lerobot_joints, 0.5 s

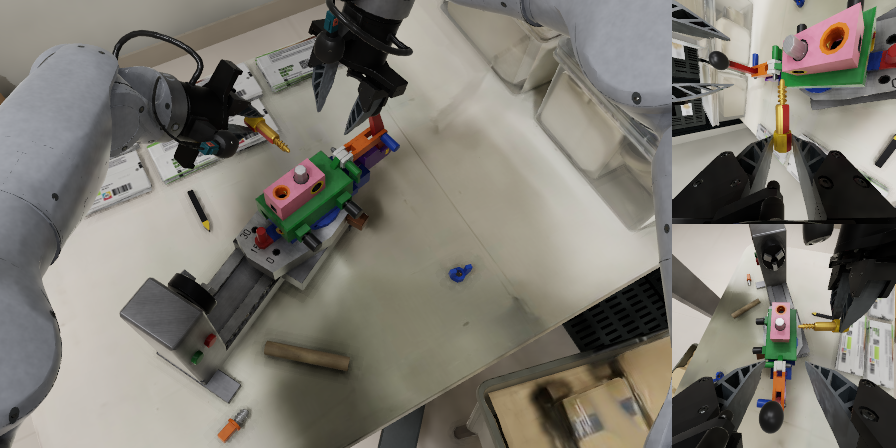R joints 18 -64 -52 -45 68 -15 80, 520 -187 226, -12 42 -90, 97 26 -1, 49. L joints -6 -89 46 -40 -22 -44 -17, 594 -97 188, 17 -68 -72, -22 68 -70, 21. Camera 117 23 809, 41 -21 -89, -47 -89 0
{"right_j1.pos": 17.8, "right_j2.pos": -64.4, "right_j3.pos": -52.2, "right_j4.pos": -45.5, "right_j5.pos": 67.6, "right_j6.pos": -15.1, "right_j7.pos": 79.8, "right_grip.pos": 59, "left_j1.pos": -6.1, "left_j2.pos": -88.7, "left_j3.pos": 46.1, "left_j4.pos": -39.9, "left_j5.pos": -22.1, "left_j6.pos": -43.9, "left_j7.pos": -16.6, "left_grip.pos": 25}

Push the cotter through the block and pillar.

{"right_j1.pos": 18.7, "right_j2.pos": -65.1, "right_j3.pos": -53.9, "right_j4.pos": -45.5, "right_j5.pos": 68.6, "right_j6.pos": -15.4, "right_j7.pos": 79.2, "right_grip.pos": 60, "left_j1.pos": -2.6, "left_j2.pos": -90.5, "left_j3.pos": 47.0, "left_j4.pos": -36.5, "left_j5.pos": -19.0, "left_j6.pos": -45.5, "left_j7.pos": -12.9, "left_grip.pos": 0}
